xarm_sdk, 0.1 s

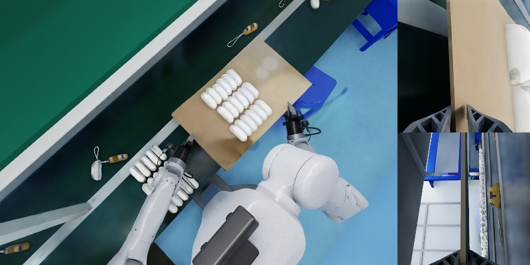R 69 -586 85, 79 -61 5, 6 0 -100, 3. L 298 -146 96, 30 -84 -46, -10 -51 86, 11. Camera 164 -44 927, 15 -16 -98, -73 -69 0
right.set_servo_cartesian([69.2, -585.7, 85.4, -86.9, 2.0, -127.3])
right.set_gripper_position(33)
left.set_servo_cartesian([297.5, -145.8, 96.4, 118.3, -13.7, 12.3])
left.set_gripper_position(111)

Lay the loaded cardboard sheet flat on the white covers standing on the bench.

right.set_servo_cartesian([70.1, -585.2, 86.1, -85.9, 2.8, -127.2])
right.set_gripper_position(0)
left.set_servo_cartesian([297.9, -145.9, 100.8, 118.3, -13.8, 12.3])
left.set_gripper_position(84)
